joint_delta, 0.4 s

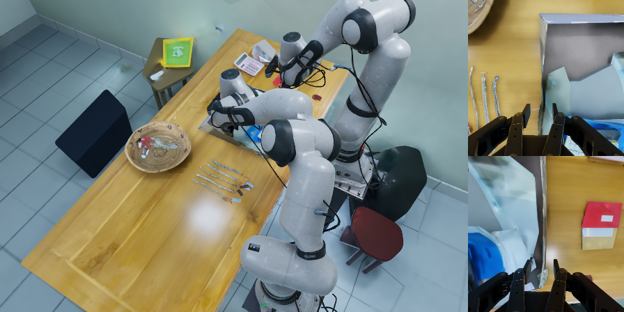R joints -9 -1 -21 -155 -17 157 -16, 358 -519 108, 0 -12 -99, 0 -99 12, 44. L joints 102 -41 -143 -98 -33 130 -27, 461 -189 104, 0 -4 -100, 0 -100 4, 43. Camera 3 560 1229, 29 -47 -83, -86 -51 -1

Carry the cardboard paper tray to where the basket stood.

R500500500500503500498501 L502497499503509498497501
